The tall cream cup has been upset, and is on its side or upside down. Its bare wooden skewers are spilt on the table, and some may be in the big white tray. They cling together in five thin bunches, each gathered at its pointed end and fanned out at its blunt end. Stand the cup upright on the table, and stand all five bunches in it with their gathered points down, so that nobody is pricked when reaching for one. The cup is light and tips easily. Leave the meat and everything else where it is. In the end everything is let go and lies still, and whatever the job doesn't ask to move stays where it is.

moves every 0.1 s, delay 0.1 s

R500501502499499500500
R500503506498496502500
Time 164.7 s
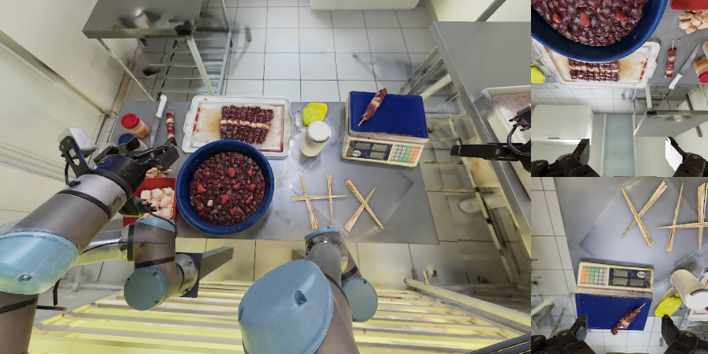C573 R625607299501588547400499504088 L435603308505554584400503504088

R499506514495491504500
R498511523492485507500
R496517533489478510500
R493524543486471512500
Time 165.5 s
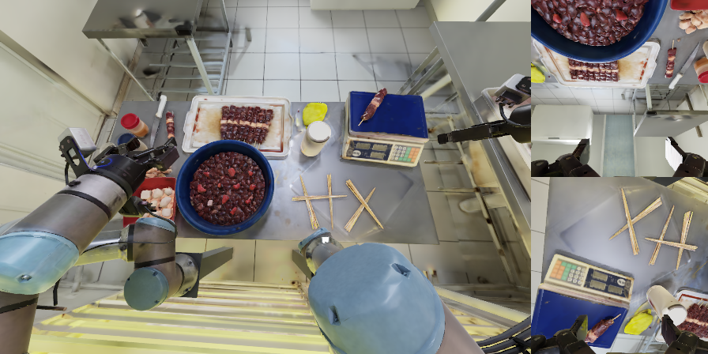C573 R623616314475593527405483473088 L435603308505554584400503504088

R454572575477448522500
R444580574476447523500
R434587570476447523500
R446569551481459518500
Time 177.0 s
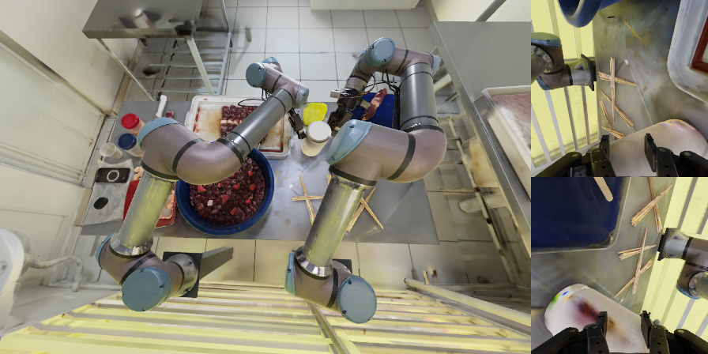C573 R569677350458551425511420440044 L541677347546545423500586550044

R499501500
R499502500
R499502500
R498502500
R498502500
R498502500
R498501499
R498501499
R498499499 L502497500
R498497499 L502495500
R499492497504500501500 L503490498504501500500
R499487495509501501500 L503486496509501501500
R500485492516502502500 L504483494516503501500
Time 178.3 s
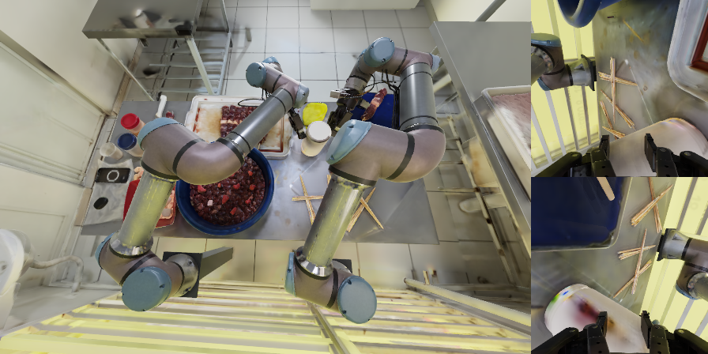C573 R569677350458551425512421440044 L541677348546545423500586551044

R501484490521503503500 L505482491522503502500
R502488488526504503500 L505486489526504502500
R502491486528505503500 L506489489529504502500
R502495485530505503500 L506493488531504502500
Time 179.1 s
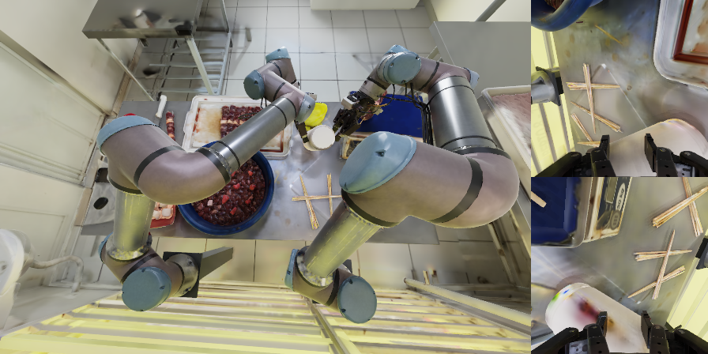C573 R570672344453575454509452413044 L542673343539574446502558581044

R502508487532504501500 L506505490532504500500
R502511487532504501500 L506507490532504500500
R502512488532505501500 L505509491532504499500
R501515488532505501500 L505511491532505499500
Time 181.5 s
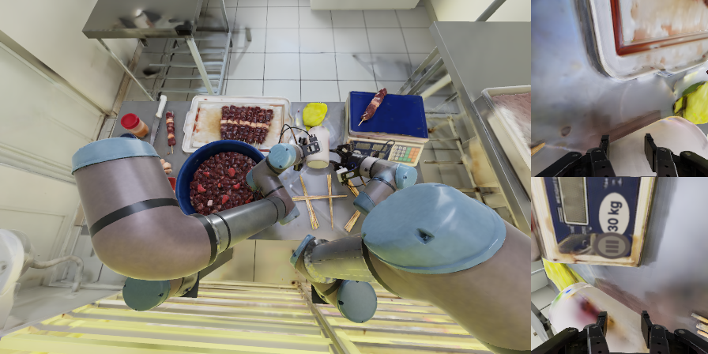C573 R573694334457571556496560420044 L546694338542582540516450585044

R505497499 L495496498
R510475498 L490474499
R514453499 L487451500
R518433499 L483431501
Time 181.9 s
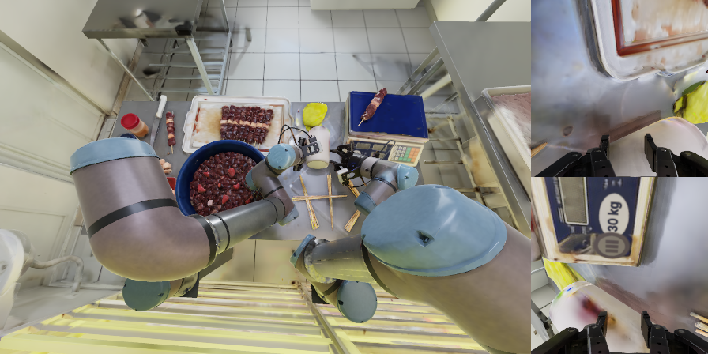C573 R574692334456571555496560420044 L545693337542582539516450585044

R519421498 L481419502
R519414498 L481412502
R515432498 L485431502
R514431498 L485429501
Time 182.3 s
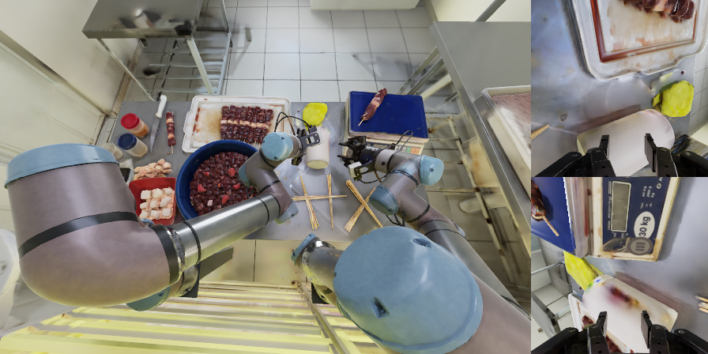C573 R578675334456571555496560420044 L541675338542582539516450585044

R510451498 L489449501
R507466499 L492464500
R505480499 L495478500
R503490500 L497488500
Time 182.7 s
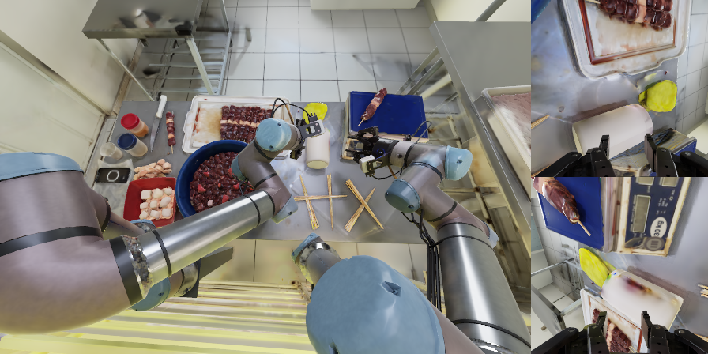C573 R581662333456571555496560420044 L538663338542582539516450585044

R502495500 L498493500
R502497500 L499495501
R502499500 L499497501
R501499500
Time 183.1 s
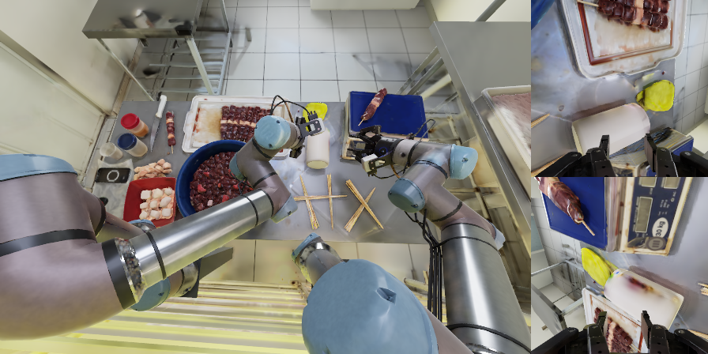C573 R581660333456571555496560420044 L538660338542582539516450585044

R501500500
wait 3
L487487512501497498500
L450454540505490494500
L399412571509480489500
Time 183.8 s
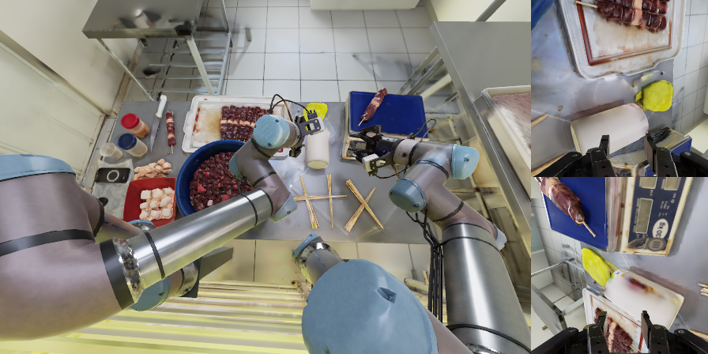C573 R581660333456571555496560420044 L537659339543581540515450585044

L406418565509481490500
L424435550507485492500
L396419553509481490500
L419438539507485493500
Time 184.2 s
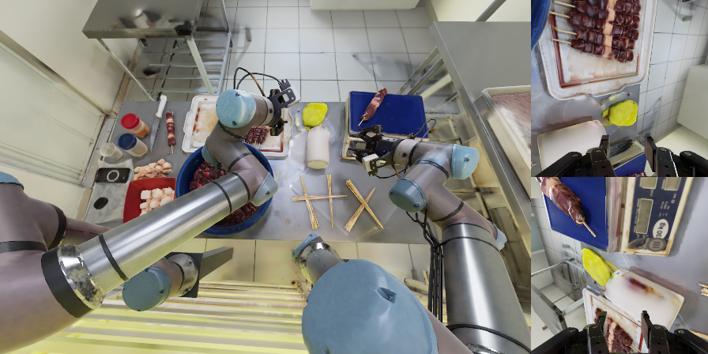C573 R581660333457571555497560420044 L517641354543575551499444583044

L390419544510481491500
L414438531508485493500
L418442526508486494500
L443461516505491496500
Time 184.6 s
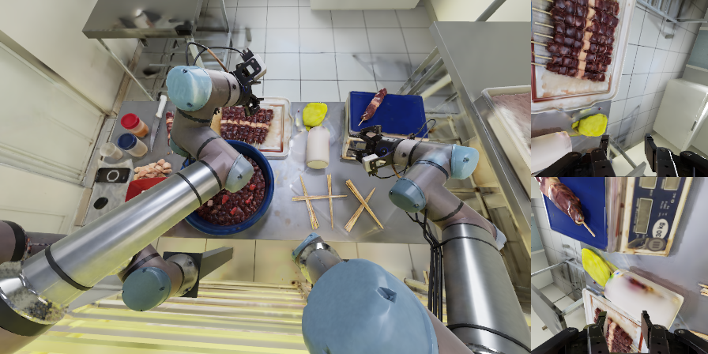C573 R581660333456571555496560420044 L495624364540568562484439577044

L463475510503494497500
L479487505502496499500
L490494502
L496497501
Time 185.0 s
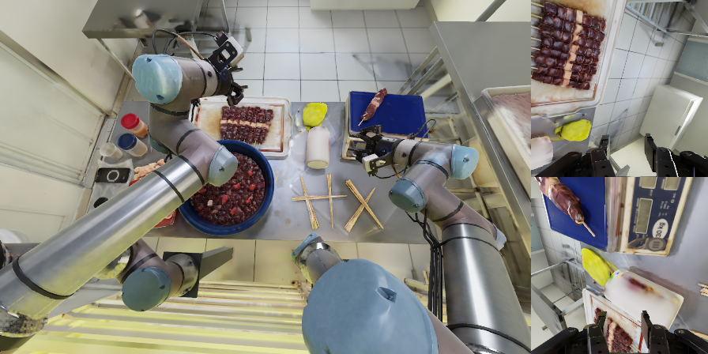C573 R581660333456571555496560420044 L484616367538564567477437574044

L497499500
hold
hold
hold
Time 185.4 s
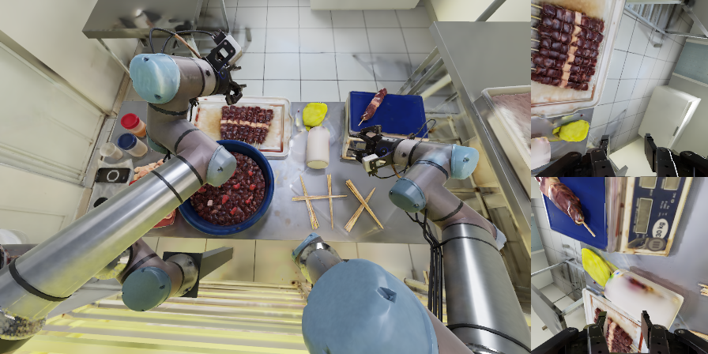C573 R581660333456571555496560420044 L483615367537564567477436573044

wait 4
R500500501499501501500
R501500504497502502500
R503499508494503504500
R505499513490505507500
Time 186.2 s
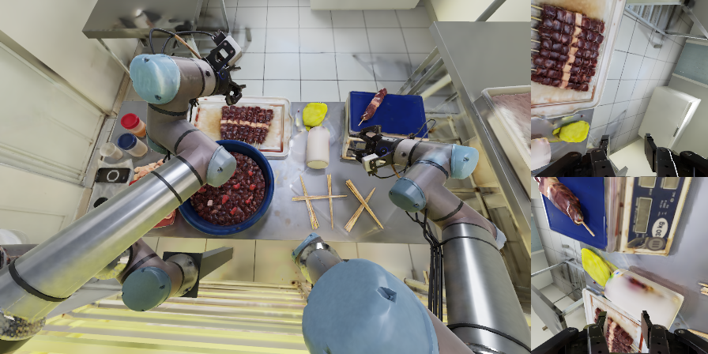C573 R581660333456571555495559420044 L483616367537564567477436573044

R507499518486507510500
R508499523481509512500
R509500527477511514500
R509501532472513515500
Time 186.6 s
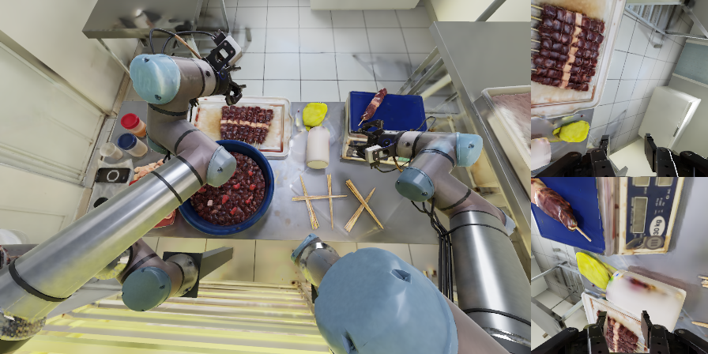C573 R583660337453573550487550414044 L483616367537564567477436574044

R508502536468515516500
R506504539464517516500
R503506541460519516500
R500508543457520514500
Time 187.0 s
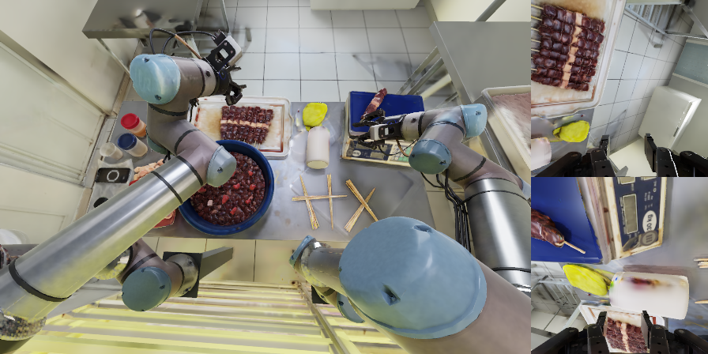C573 R585660346448577536471524407044 L483616367537564567477436574044

R496510543455521512500
R492513543452521510500
R488515542451521507500
R483517539449521504500
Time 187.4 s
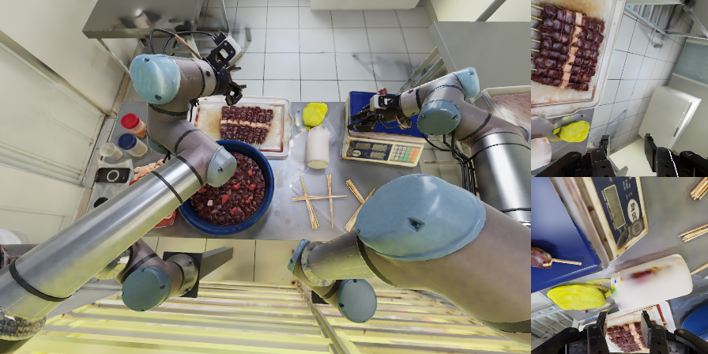C573 R584662356443581516454485412044 L483616367537564567477436574044

R479519536449521500500
R475520533449521497500
R472522528449520493500
R469523524450519490500
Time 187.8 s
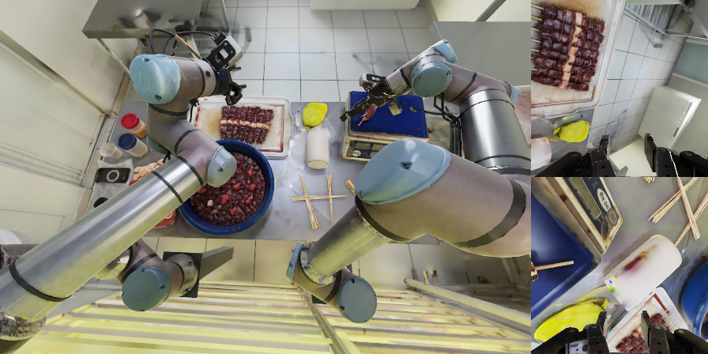C573 R580666365442581491441451436044 L483616367537564567477436574044

R468523519452517488500
R466523515454516485500
R466522510457514484500
R466521506460512482500
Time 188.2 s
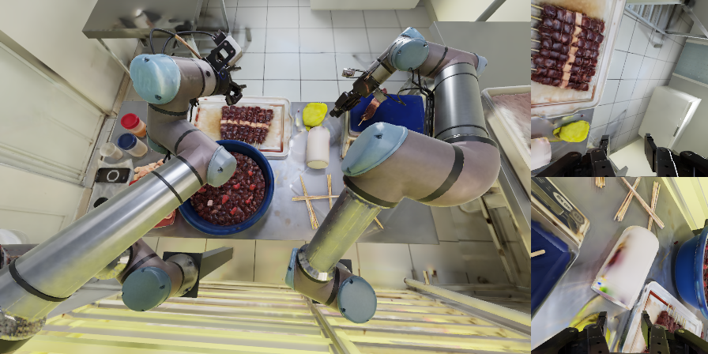C573 R572672371446577467429437470044 L483616367537564567477436574044

R467520502463510481500
R469519499467509481500
R472517497471507482500
R476515496475506484500
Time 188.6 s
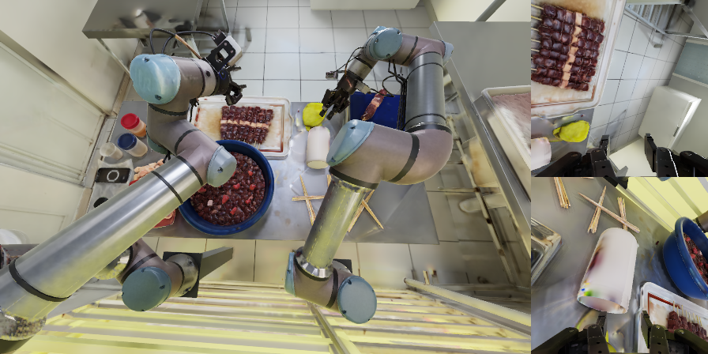C573 R564676372453571448418443497044 L483616367537564567477436574044

R479513495480504486500
R484510496484503488500
R488508496489502491500
R493505498493501494500
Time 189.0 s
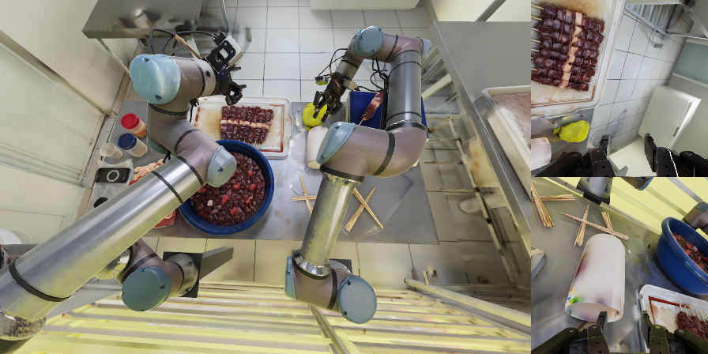C573 R559679371458566437412454510044 L483616367537564567477436574044

R496504499496501497500
R498502499
hold
hold
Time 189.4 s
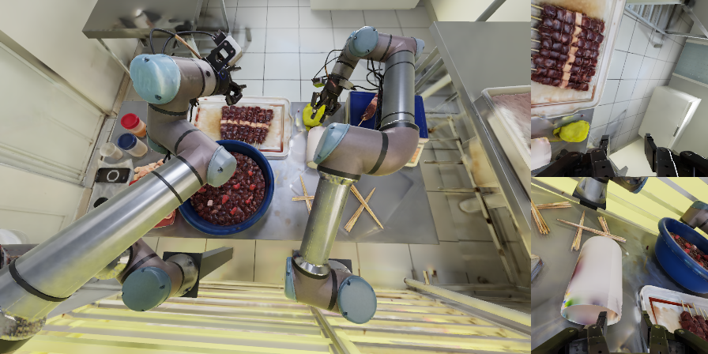C573 R557680370460564434410457513044 L483616367537564567477436574044

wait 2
R499505498
R496514493
R491525486
R486532478
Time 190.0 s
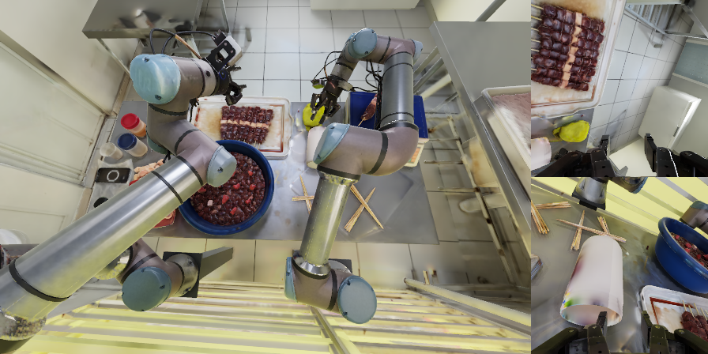C573 R557682370460563434410458513044 L483616367537564567477436574044

R484535473
R485531474
R489521480
R493512487
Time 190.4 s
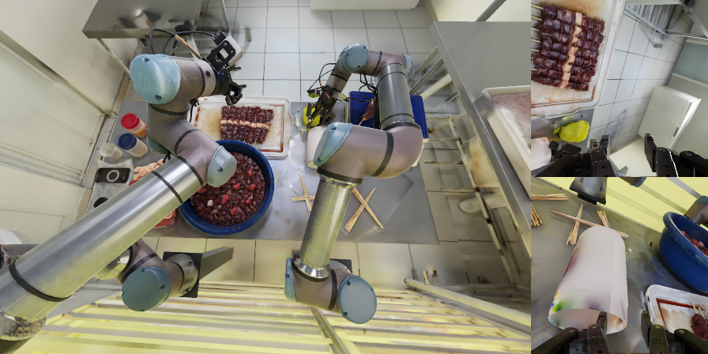C573 R554690364460563434410458513044 L483616367537564567477436574044

R496505493
R498501497
hold
R500498500
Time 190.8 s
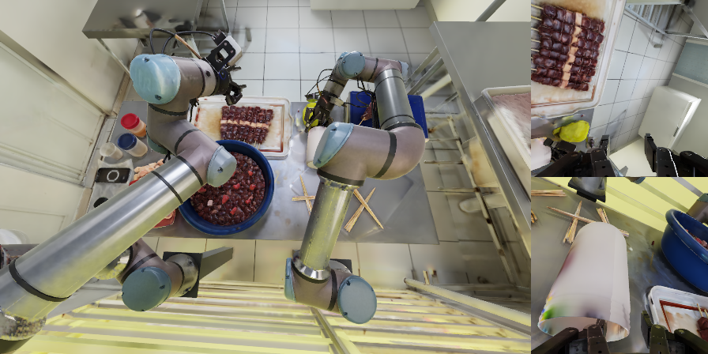C573 R552693361460563434410458513044 L483616367537564567477436574044

R500498501
R500498501
hold
hold
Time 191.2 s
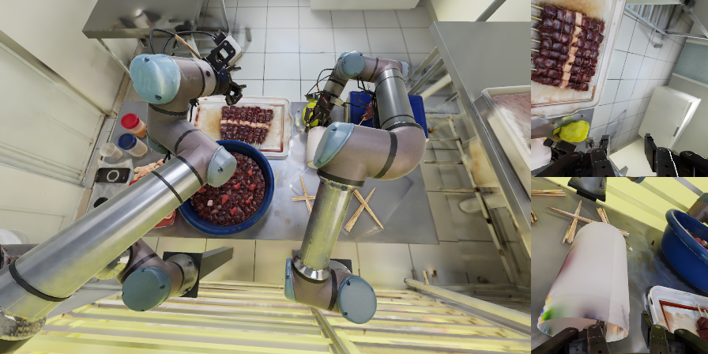C573 R552693361460564434410458513044 L483616367537564567477436574044

hold
hold
R500500500500500500460
R500501499500500500460
R500501499500500500460
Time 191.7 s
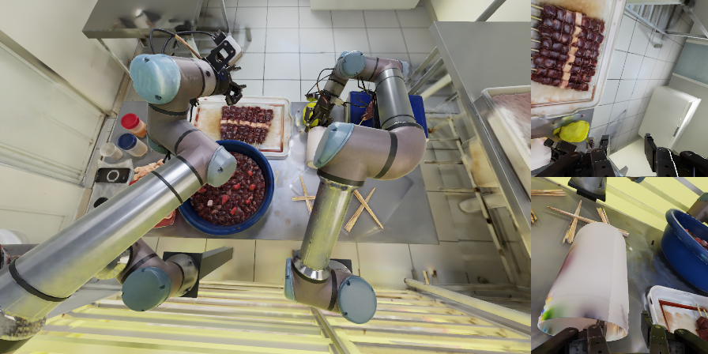C573 R552693362460564434410458513044 L483616367537564567477436574044

hold
R500501499500500500466
R500501500500500500480
R500500500500500500492
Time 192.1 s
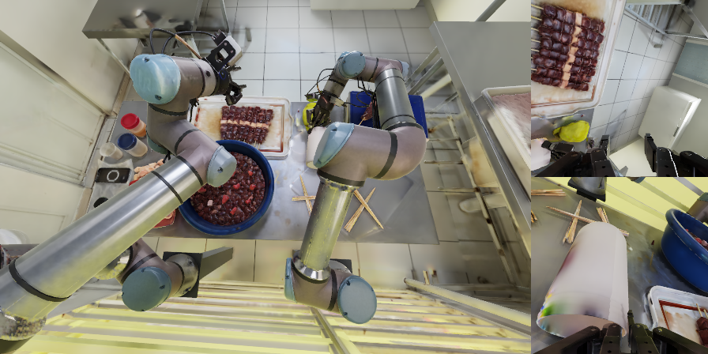C573 R552693361460564434410458513008 L483616367537564567477436574044

R500500500500500500492
R500486502506503496492
R500471504513505492492
R500464505519508488492
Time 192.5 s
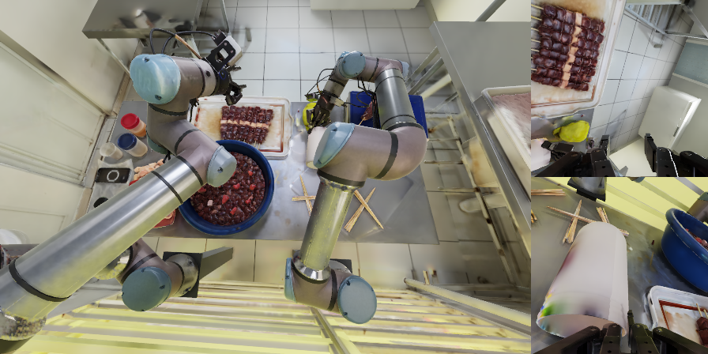C573 R552692362460565435410458513008 L483616367537564567477436574044

R500462506523510486492
R499464505526511485492
R499467505527512485492
R498469504527512485492
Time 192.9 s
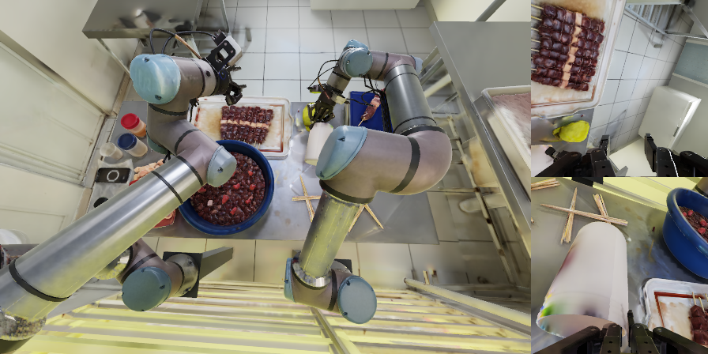C573 R552683363464580451407466513008 L483616367537564567477436574044

R498470503527512484492
R498472502527512484492
R497473501527512484492
R497476501528513484492
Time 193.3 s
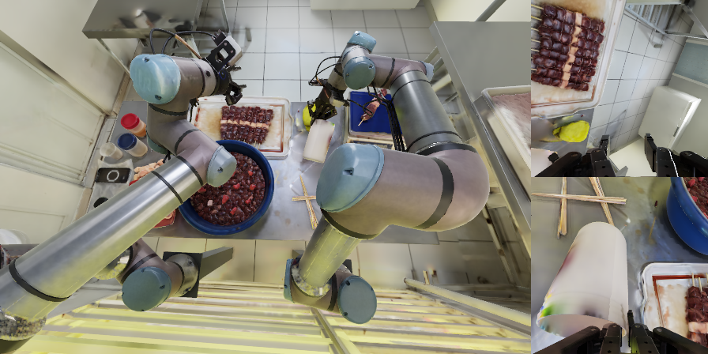C573 R552676364472592474404475516008 L483616367537564567477436574044

R496477500528513484492
R496479499528513484492
R495481499527512484492
R495483498527512485492
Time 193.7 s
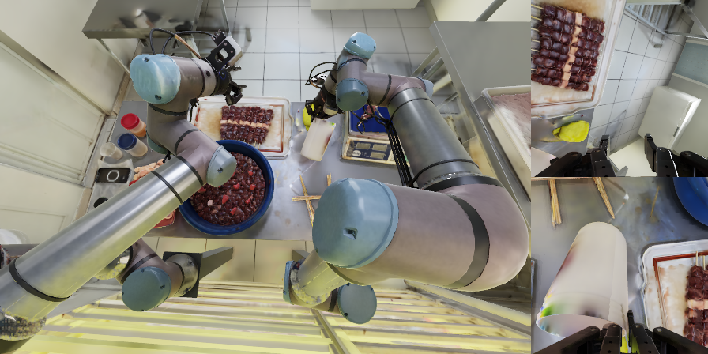C573 R551671364484599499404485521008 L483616367537564567477436574044

R494485498527512485492
R494487497528512485492
R493489496528512484492
R493492496527512484492
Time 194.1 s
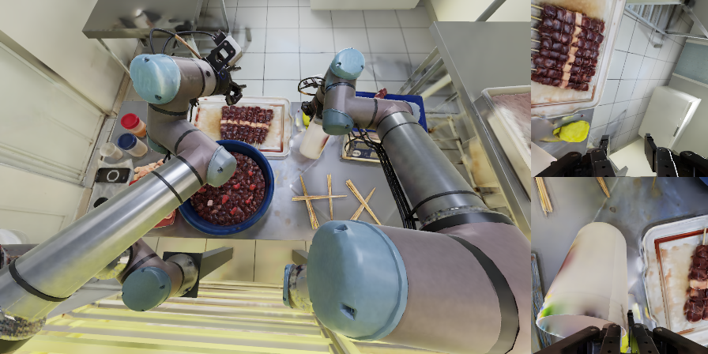C573 R549667364498597522404492528008 L483616367537564567477436574044

R492494495526512485492
R494495496521510488492
R494497496519509490492
R494498496517508491492
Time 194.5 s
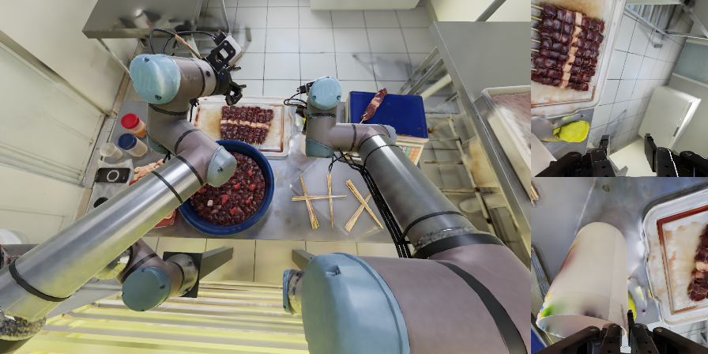C573 R548666363513590542407497536008 L483616367537564567477436574044

R495500497516507491492
R495500497513506492492
R496502497512505493492
R496504498510505494492
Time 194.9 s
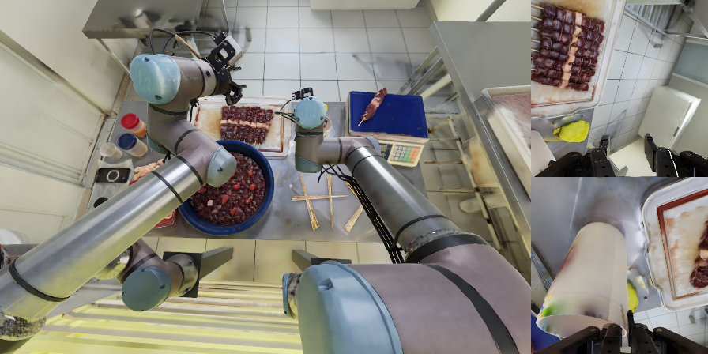C573 R546665362522582553409499541008 L483616367537564567477436574044

R497504498509504494492
R497504498508504495492
R497504498508504495492
R497504498507504496492
